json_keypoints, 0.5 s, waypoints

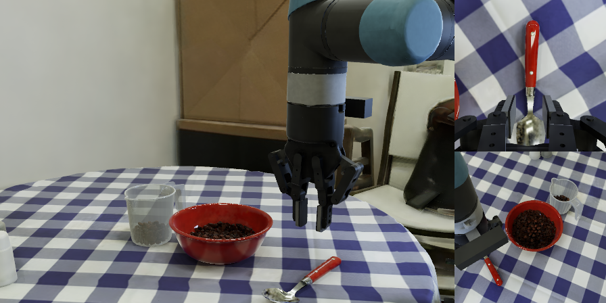R 422 -140 101, -1 0 -100, -96 27 1, 25. Camera 272 524 351, 37 -90 -23, -92 -38 0
{"arm": {"points": [422.6, -140.1, 220.7, 443.6, -145.6, 100.5, 400.3, -133.6, 100.8]}}

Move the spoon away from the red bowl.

{"arm": {"points": [420.7, -139.4, 143.4, 442.0, -145.6, 23.3, 398.5, -133.0, 23.5]}}
